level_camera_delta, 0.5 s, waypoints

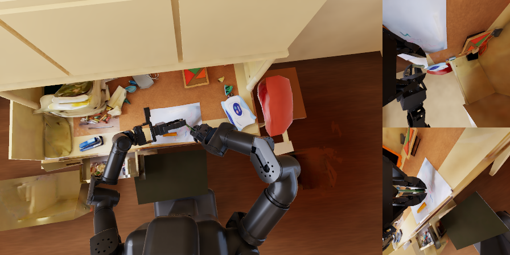R 15 1114 186, -34 90 27, -58 2 -81, 12. L -42 1091 229, 92 22 33, 33 -90 -30, 48. Camera 1187, 0 98 18, 100 0 0

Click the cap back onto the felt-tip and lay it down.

R507504497500500499488 L478490507500500500502
